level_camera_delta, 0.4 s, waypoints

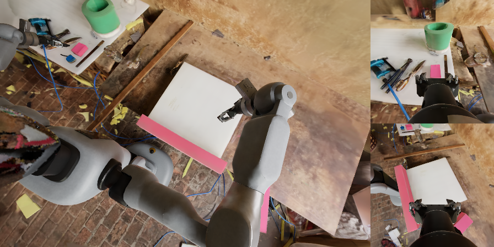R 182 689 243, -20 95 24, 77 0 63, 101. L -828 907 810, 27 79 55, 89 1 -45, 80. Camera 1072, 0 97 26, 100 0 0

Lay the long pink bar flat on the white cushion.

R613600466501538512501 L502499501500500499501
